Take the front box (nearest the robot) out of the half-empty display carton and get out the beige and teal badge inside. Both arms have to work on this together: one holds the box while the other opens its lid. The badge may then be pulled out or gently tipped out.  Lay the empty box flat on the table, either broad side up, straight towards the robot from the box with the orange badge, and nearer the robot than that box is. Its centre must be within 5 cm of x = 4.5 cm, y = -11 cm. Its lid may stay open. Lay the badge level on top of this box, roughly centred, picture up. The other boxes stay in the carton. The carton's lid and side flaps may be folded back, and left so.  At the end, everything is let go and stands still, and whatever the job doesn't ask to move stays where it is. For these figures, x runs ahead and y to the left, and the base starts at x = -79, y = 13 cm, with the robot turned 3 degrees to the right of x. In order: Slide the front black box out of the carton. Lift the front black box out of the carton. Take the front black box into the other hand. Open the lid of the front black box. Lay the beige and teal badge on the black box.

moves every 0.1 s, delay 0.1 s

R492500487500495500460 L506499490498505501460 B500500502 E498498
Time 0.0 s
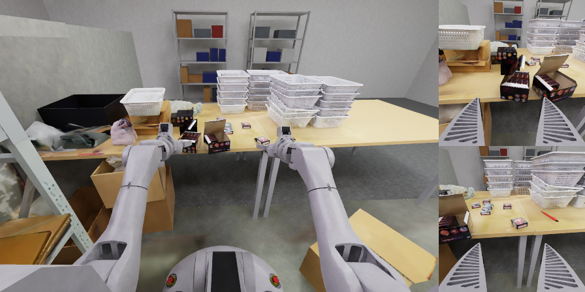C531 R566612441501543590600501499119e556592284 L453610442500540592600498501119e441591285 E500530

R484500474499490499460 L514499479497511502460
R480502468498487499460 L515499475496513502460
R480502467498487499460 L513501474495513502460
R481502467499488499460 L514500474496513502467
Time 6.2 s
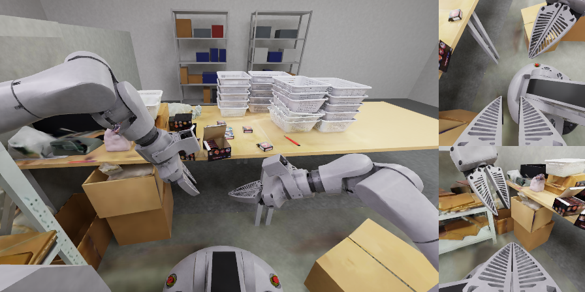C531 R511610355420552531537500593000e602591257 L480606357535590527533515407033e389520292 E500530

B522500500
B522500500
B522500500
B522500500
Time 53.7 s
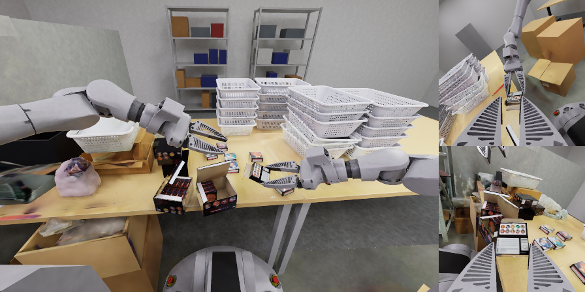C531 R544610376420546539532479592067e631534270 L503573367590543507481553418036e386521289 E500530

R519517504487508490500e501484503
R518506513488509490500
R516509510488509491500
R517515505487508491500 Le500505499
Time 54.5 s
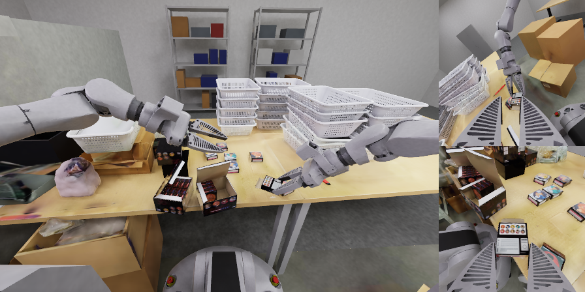C531 R557624378445577531550500587067e630524279 L503571367590542507481554418036e385522288 E500530

R506510507492501487500 L500503500
R501511505493500487500 L500503500
R498513502492500487500 L500503500
R497508500492500488500 L501503500
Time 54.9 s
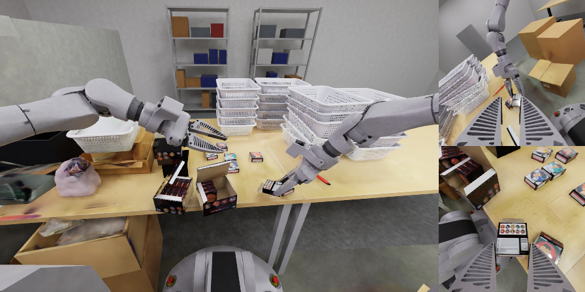C531 R559629380460588524552501585067e623516292 L503572367590542507481554418036e385522288 E500530

R498501500493500489500 L501502500
R498498501493500490500
R498497501493500490500
R497497500493500490500
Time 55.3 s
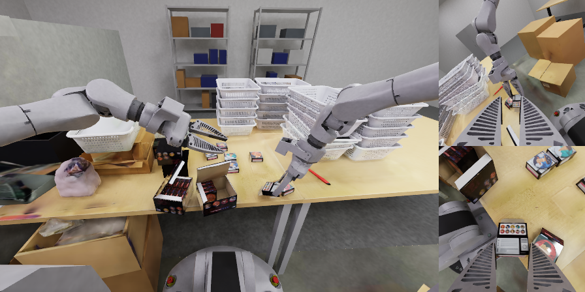C531 R559629381474595515552501585067e614511304 L503572367590543507481554418036e385523288 E500530

R496497499493500490500
R496497499493500490500
R496497499493500490500
R495497499493500490500
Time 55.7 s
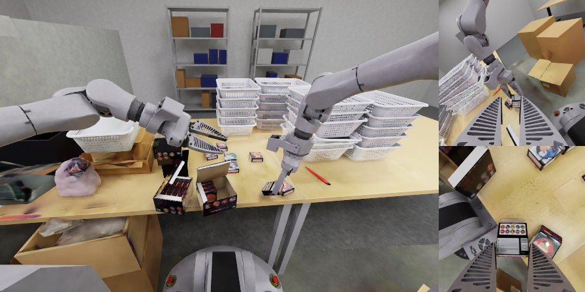C531 R559628381488599506552501585067e602508314 L503572367590543507481554418036e385523288 E500530

R494497499493500490500
R498498498496500494500
R502500497
R505500497
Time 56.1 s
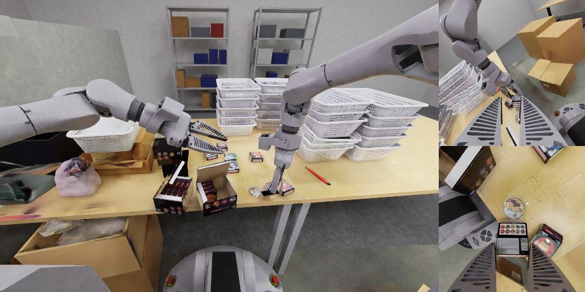C531 R557627381498600499552501585067e591507320 L503572367590543507481554418036e385523288 E500530

R504500498
R504499500
R503500500
R503500499
R503500499
R503499499
R503499500
R503499500
R503500499
R503500499
R502500499
R502500500
R502500499
R502487500
R502475502
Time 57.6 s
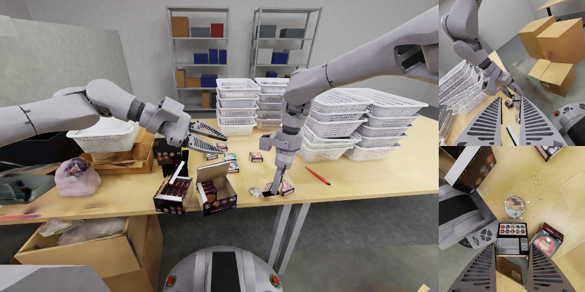C531 R558626380498600499552502585067e592507319 L503572367590543507481554418036e385523288 E500530

R500484514504501505500
R498500525508502511500
R496509529509502515500
R495513529509502515500
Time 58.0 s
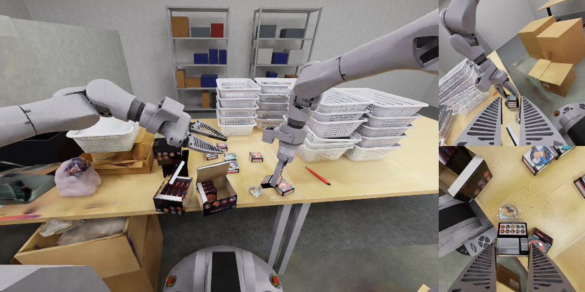C531 R557622387489599506553501585067e596507317 L503572367590543507481554418036e385523288 E500530

R495515530509502515500
R496515531509503515500
R497515530509503514500
R498516530509502514500
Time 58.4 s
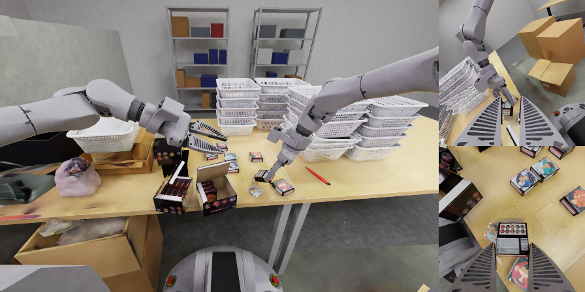C531 R554627400468593519554501584067e605516313 L503572367590543507481554418036e385523288 E500530

R498516529509502514500
R498516525508502513500
R499512514505502509500
R502511504502501505500
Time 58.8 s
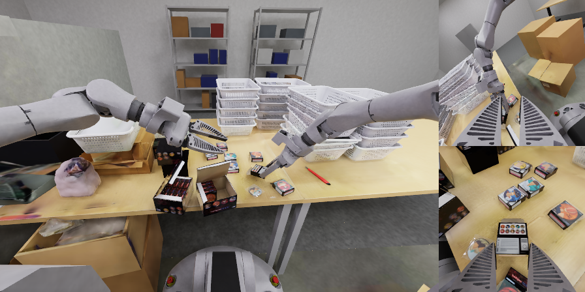C531 R552632411453583531556501583067e608527310 L503572367590543507481554418036e385523288 E500530

R503510501501501503500
R504511499502501503500
R504511498502501504500
R502507498
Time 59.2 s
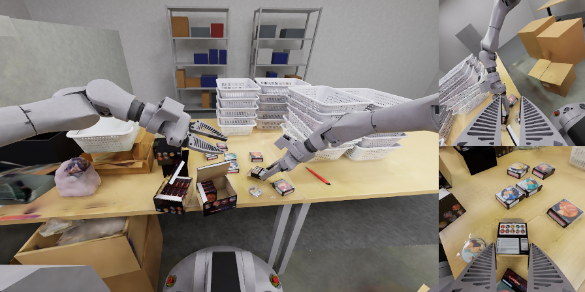C531 R553637411449579534556501583067e610532308 L503572367590543507481554418036e385523288 E500530

R503506498
R503505499501500502500
R503506499
R503505499
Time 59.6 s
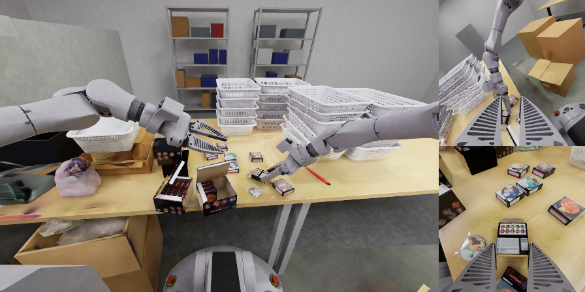C531 R554639411448578534556501583067e611534307 L503572367590543507481554418036e385523288 E500530

R502504499501500501500
R502504499
R503506499
R503506499501500501500
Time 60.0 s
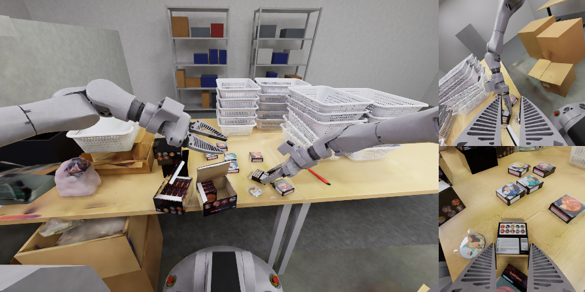C531 R554641410447577535556501583067e611535306 L503572367590543507481554418036e385523288 E500530

R502503500501500501517
R502501500500501501517
R501500501500501500512
hold
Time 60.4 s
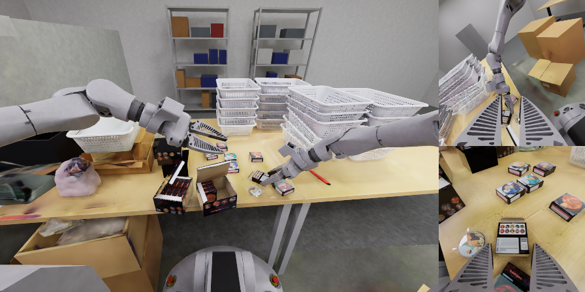C531 R555642410446576536556501583082e611536306 L503572367590543507481554418036e385523288 E500530

hold
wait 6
R504490498
R507481496
R509477495
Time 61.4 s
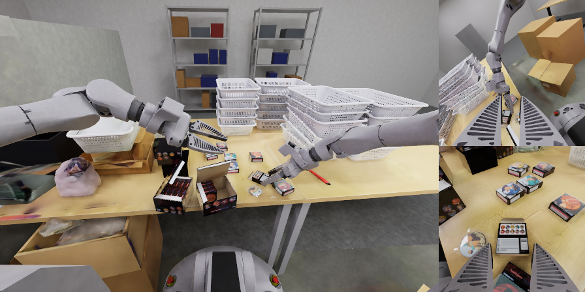C531 R556638409446576536557502582082e613534305 L503572367590543507481554418036e385523288 E500530

R508479493
R497488489496500494493
R487497485492501488493
R477499483490501485495
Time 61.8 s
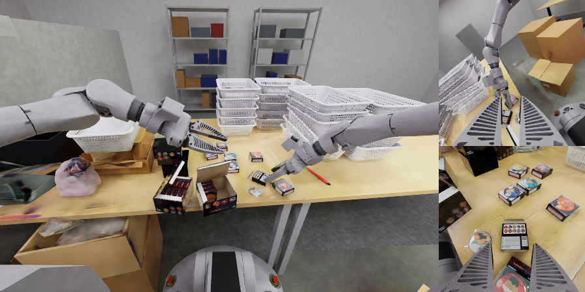C531 R556634406450580533558502582078e614528304 L503572367590543507481554418036e385523288 E500530

R474500482490501485500
R483500489494500491500
R484499491495500493500
R486501490494501491500
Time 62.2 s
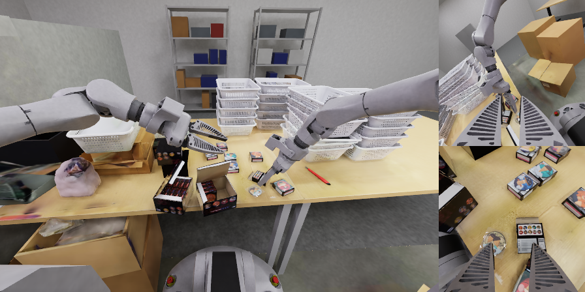C531 R549635400465591524559501580075e607521312 L503572367590543507481554418036e385523288 E500530

R483500491494501491500
R490500496497500495500
R492500497498500496500
R493500496497501495500
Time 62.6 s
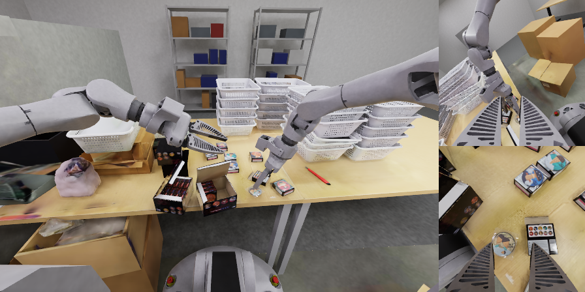C531 R544636396475595518560500580075e598519317 L503572367590543507481554418036e385523288 E500530

R491500496497501496500
R493500496498500497500
R494501496498500497500
R493501496497501497500
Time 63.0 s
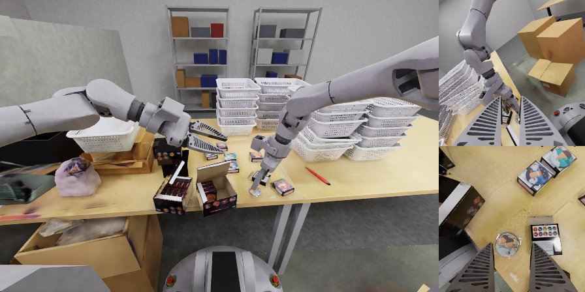C531 R542635395480597516561500579075e594518319 L503572367590543507481554418036e385523288 E500530

R493501497497501497500
R494502496498500497500
R495501497
R498501499
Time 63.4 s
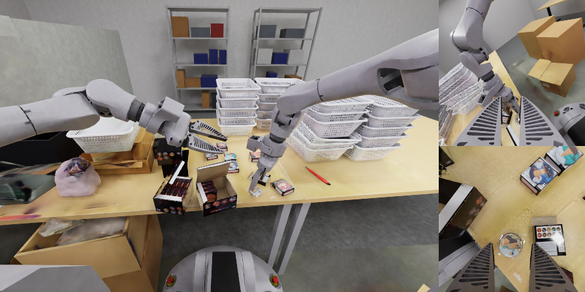C531 R540635393484598513561499579075e589518322 L503572367590543507481554418036e385523288 E500530

hold
hold
R499507499499501500495
R499513499499501500495
R498514498
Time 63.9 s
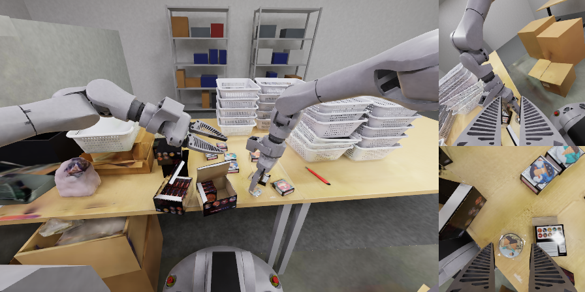C531 R540637393485598513562499579072e588519322 L503572367590543507481554418036e385523288 E500530

R498511499
R498509499
R499506500
R499506500
